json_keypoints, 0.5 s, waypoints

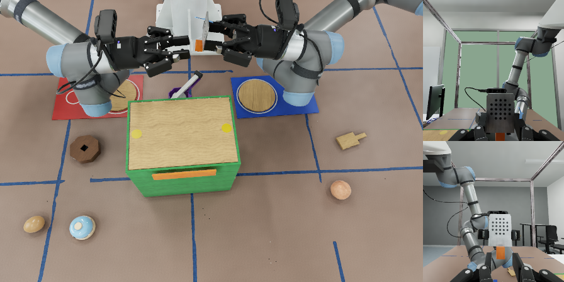R 374 -9 312, 1 99 13, 100 -1 1, 38. L 374 45 347, -1 -99 14, -100 1 0, 49. Camera 844 2 810, -41 7 -91, 6 100 4
{"right": {"points": [373.3, -128.1, 296.8, 345.5, -8.9, 312.0, 403.2, -9.4, 312.3]}, "left": {"points": [375.2, 163.5, 329.4, 338.9, 45.2, 346.7, 408.3, 44.3, 346.6]}}

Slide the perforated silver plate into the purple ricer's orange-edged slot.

{"right": {"points": [371.8, -105.6, 300.5, 363.2, 13.7, 315.0, 383.4, 13.4, 315.1]}, "left": {"points": [375.7, 163.2, 329.0, 359.3, 44.8, 346.5, 388.5, 44.3, 346.7]}}
